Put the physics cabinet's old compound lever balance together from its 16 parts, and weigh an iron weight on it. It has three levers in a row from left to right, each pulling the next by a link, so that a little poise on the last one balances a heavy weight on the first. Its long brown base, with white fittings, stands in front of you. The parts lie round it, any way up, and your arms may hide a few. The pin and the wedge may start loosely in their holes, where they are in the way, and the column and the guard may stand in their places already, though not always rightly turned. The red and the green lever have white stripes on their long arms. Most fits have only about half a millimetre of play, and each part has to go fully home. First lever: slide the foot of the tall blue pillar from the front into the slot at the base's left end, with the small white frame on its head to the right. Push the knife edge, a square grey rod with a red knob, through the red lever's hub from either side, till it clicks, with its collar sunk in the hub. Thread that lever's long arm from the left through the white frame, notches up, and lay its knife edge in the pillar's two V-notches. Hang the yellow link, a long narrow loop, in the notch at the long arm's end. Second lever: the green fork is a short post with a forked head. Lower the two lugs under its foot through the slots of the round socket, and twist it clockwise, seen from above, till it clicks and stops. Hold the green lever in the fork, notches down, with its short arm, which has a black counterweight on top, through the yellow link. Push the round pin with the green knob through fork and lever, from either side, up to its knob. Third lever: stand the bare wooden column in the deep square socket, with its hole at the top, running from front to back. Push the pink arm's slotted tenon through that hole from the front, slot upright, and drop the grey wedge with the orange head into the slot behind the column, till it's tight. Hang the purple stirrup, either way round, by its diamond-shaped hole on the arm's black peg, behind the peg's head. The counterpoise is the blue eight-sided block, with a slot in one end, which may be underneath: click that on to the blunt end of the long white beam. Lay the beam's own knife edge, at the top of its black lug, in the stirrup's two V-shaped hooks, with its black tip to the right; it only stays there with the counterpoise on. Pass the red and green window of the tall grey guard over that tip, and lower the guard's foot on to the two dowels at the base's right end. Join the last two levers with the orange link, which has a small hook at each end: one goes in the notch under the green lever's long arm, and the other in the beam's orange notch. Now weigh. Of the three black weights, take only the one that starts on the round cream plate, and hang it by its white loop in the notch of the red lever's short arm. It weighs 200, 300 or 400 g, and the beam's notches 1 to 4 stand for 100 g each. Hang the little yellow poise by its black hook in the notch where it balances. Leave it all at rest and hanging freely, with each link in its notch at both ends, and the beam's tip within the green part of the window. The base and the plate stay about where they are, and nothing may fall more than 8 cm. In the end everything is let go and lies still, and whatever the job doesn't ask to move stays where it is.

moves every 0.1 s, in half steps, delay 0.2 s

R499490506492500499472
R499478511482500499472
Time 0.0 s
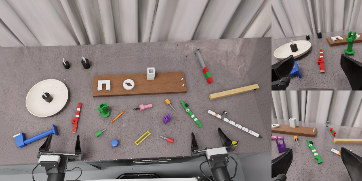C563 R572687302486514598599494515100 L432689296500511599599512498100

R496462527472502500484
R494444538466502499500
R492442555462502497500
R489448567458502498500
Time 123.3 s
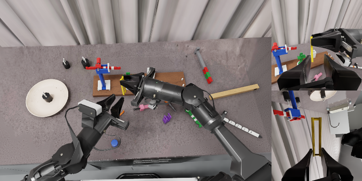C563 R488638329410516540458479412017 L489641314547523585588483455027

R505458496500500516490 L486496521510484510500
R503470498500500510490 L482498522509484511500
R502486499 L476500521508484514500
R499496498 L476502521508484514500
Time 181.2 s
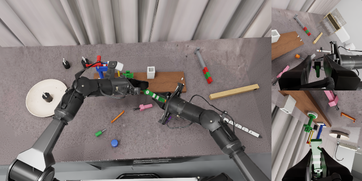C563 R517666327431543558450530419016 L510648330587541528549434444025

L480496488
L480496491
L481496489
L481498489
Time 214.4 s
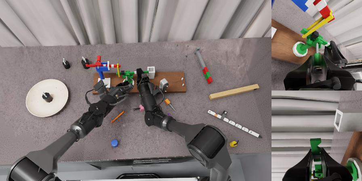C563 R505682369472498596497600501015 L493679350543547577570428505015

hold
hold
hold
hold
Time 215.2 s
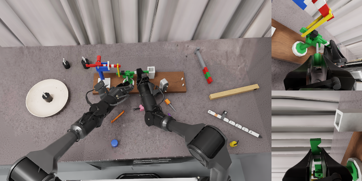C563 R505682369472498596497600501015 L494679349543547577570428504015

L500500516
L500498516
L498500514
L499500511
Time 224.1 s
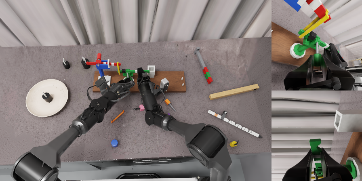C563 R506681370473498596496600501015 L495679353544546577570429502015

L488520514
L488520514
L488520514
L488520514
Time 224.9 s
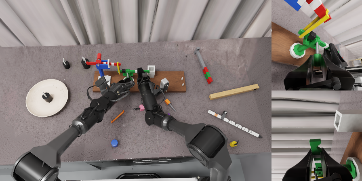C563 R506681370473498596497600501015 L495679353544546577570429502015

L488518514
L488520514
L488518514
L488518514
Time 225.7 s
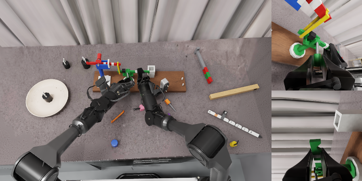C563 R506682370473498596497600501015 L495679353545546577570429502015

L487518513
L487518513
L487518513
L487518513
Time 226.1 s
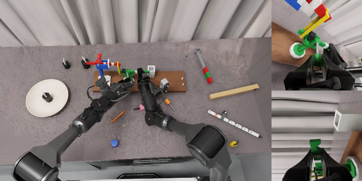C563 R505682370473498596497600501015 L495679353545546577570429502015

L487518513
L487516510496496501490
L488514507494498499490
L489514509
L489514512
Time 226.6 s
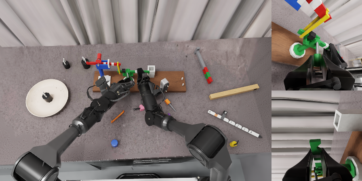C563 R505682369473498596497600501015 L495679353545546577570429502015

L489514512
L489514512
L489514512496496501490
L489514512496496501490
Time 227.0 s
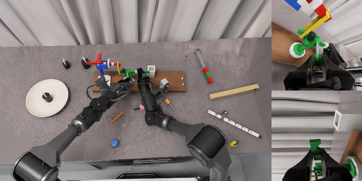C563 R505682369473498596497600501015 L495679353546546576570428502015

L489514512496496501490
L489512512497494502490
L489514512497494502490
L489514512497494502490
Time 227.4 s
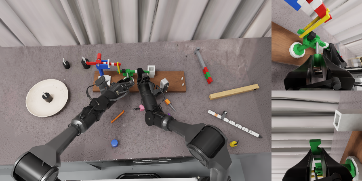C563 R505682369473498596497600501015 L495679353546546576570428501015

L489512512496494501490
L489512512496494501490
L489514512496494501490
L489514512497494502490
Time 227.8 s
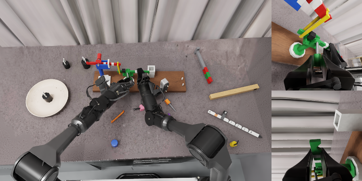C563 R505682369473498596497600501015 L495679353546546575570428501015

L489514512497494502490
L489514506498494501490
L489514499498494501490
L489514496498494501490
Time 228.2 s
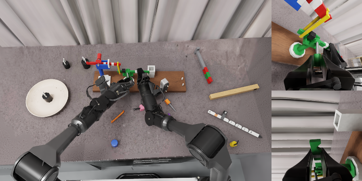C563 R505682369473498596497600501015 L495679353546546575570428501015

R501500502500498500490 L489514499497496502490
R501500504500494500490 L487512500495498504490
R499500506500492503490 L486514498494506505490
R497500502501492502490 L487512500491502507490
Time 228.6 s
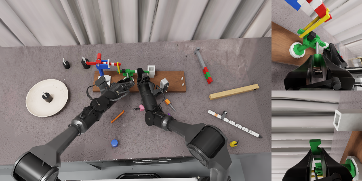C563 R505682369473498596496600501015 L495679353546546576570428501015

R496498501500492503490 L489514499486504511490
R497498502500492503490 L489512499483506514490
R495498504500490503490 L489514499478508517490
R497496502501492502490 L489518499479510519490
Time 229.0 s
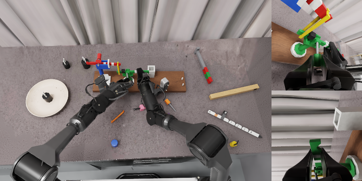C563 R505682370469498595495600500015 L494679353548550573572431500015

R498496501 L491518502482510516490
R501496502 L497510502487508510490
R504496502 L500502503492506506490
R504496502
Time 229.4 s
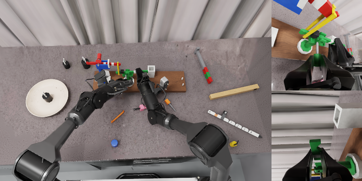C563 R503682370465498594494600500015 L492682353546563563579439503015

R504496502 L502500503
R504496502 L505500503
R504496502 L505498503
R504496502 L505498503
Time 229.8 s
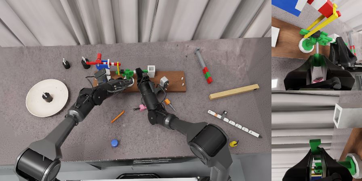C563 R503682370465498594494600500015 L492682353546566559581442503015

R504498502 L502498503
R503498500 L502496503
L501496504
hold
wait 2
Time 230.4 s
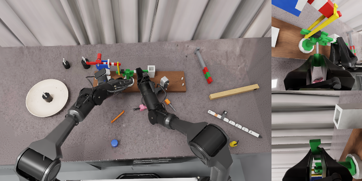C563 R504682370465498594494600500015 L492682353546566560581441503015

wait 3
R500496500503500500490 L501498494
R503494500504498502490 L502500486
R501494502 L500498487
R501494502 L503494488502502499490
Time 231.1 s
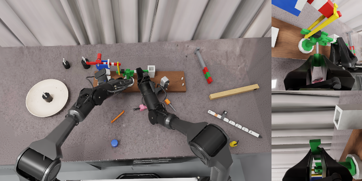C563 R504682370465498594494600500015 L492682353546566560581441503015

R501494502 L507490489500504497490
R501496502 L511486488502506496490
R501496502 L514482489503506495490
R500494503 L511484491503506498490
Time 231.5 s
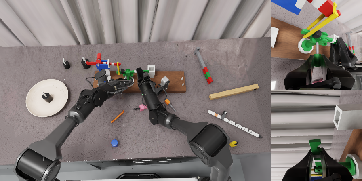C563 R504682370464497593494600501015 L492682353546564561580440502015

R500496503 L508488494
R498496501 L505490493
R498496501 L505490493
L505490493
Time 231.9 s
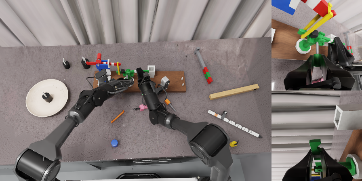C563 R504682370464497593494600501015 L493682353548563561580439500015

L505490493
L505490493
L505490493
L505492493
L502494493
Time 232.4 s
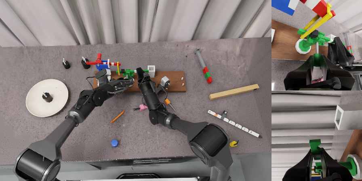C563 R504681370464496593494600502015 L493681353548563561580439500015

L502500493
L502504493
L502506493
L502506496
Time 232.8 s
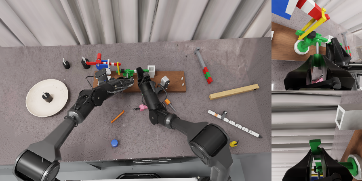C563 R504681370464496593493600502015 L494679353549562562579439499015

L500506497
L500504497
hold
hold
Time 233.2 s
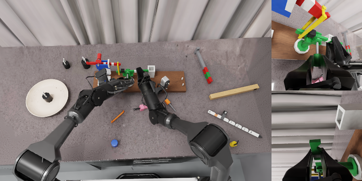C563 R504681370464496593493600502015 L494680352549562561579439499015

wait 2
R501502502 L502504499
R501504502500498500490 L502504499496500501490
L502504499
hold
R504504502 L501500504
R507504502 L501498504
R506504501
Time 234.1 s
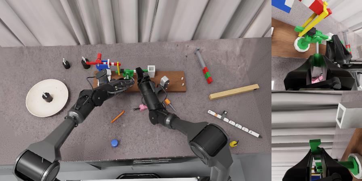C563 R503681370463496593493600502015 L494680351549563560579439500015

R504504502 L500504503
R503504500 L501506502
R503504500 L500504500
R503504500
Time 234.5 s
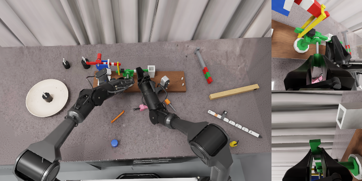C563 R504681370463495593493600502015 L494680352549563560579439500015

hold
hold
hold
hold
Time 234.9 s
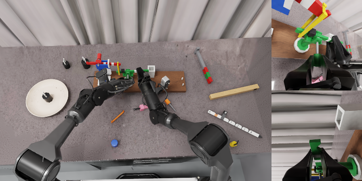C563 R504681370463496593493600502015 L494680352549564560579439500015

L499500506
L499500508
L499500511501500502490
L497502512
L496502511
L495500507
L495498507
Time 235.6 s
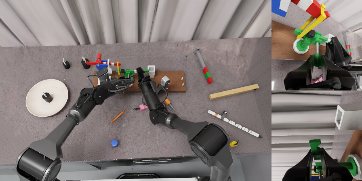C563 R504681370463496593493600502015 L495680353549564560579439500015

L495498507
L495498507
L495498507
L495498504
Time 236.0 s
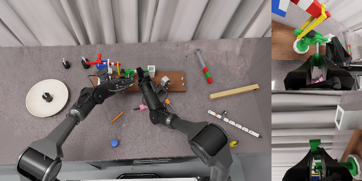C563 R504681370463496593493600502015 L495680353549564559580439500015

hold
hold
hold
hold
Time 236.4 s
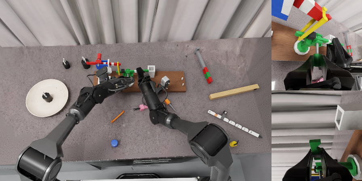C563 R504681370463496593493600502015 L494680354548564560580440500015

L501500504502498503490
L500500510502498506490
L501498514501498507490
L502498516499500508490
L503498510
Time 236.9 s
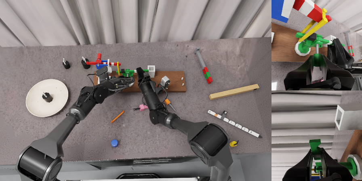C563 R504681370463496593493600502015 L494681355547565560581442499015

L501498504
hold
hold
hold
